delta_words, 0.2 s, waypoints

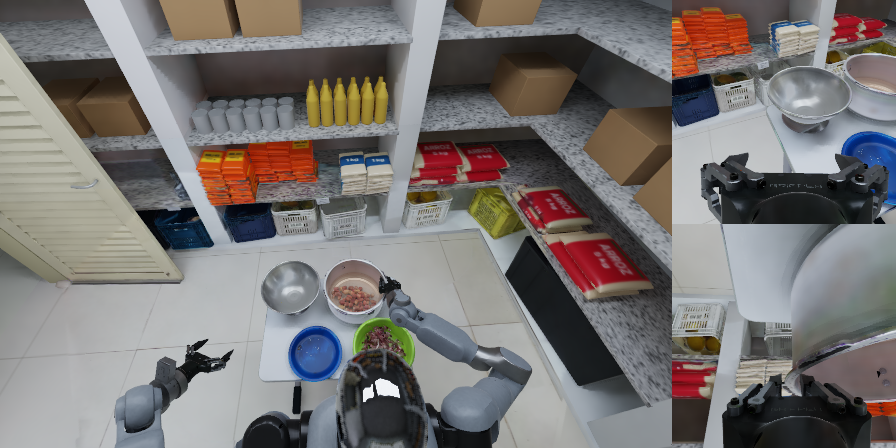R 181 1155 705, -11 56 82, -99 0 -13, 21. L -415 1017 370, 30 59 75, 93 -2 -36, 102. Camera 1283, -2 75 66, 100 3 0

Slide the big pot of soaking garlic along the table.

R right 20 away 5 ccw 1 close 21
